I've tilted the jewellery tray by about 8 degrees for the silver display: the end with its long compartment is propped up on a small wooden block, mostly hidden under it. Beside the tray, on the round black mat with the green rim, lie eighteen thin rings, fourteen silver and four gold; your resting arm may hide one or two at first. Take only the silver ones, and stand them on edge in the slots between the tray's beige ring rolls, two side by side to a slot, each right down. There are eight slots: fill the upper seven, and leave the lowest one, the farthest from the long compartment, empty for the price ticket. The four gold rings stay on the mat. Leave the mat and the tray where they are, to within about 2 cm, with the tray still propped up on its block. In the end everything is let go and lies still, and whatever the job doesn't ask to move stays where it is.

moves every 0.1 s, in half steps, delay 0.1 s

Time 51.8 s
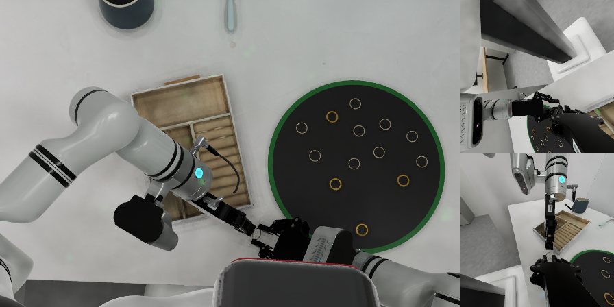C579 R508756271435570531543500590018e608676227 L504753272560574470435567535011e425687261

L510506497496494496500
L508504497496494498500
L508504497
L508506497
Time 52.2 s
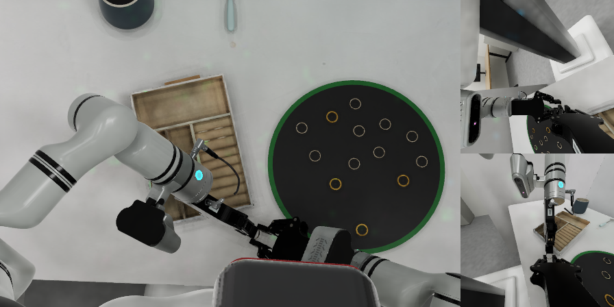C579 R508756271435570531543500590018e608677227 L505754272562572470435569532011e426688259

L506506498
hold
hold
hold
